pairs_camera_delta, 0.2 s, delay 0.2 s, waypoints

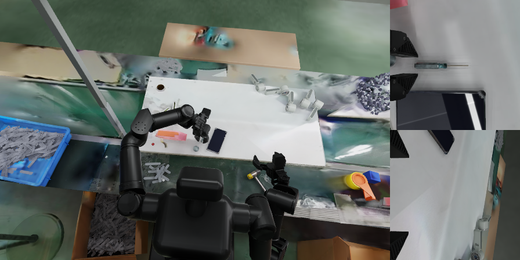R 384 131 1216, -11 -46 88, 99 -15 4, 108. L 40 62 1343, 0 45 89, 92 35 -17, 27. Camera 1251, 1 -47 -88

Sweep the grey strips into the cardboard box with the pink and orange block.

L: position x=-44 y=-33 z=-49 rotation rx=+0.9 ry=+10.6 rz=+16.5 grip=+41
